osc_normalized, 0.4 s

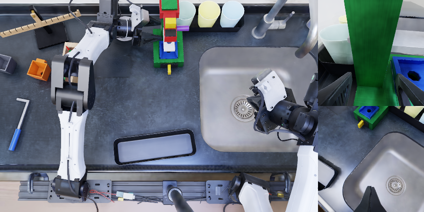R 237 -235 237, 47 37 -80, 61 -79 0, 0. L 532 6 70, 5 -98 -21, -100 -6 2, 55. Camera 60 0 885, 24 0 -97, 1 -100 0

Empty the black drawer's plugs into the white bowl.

[0.000, 0.000, 0.000, 0.000, 0.000, 0.000, 1.00, 0.005, -0.063, 0.016, -0.018, -0.008, -0.012, -0.17]
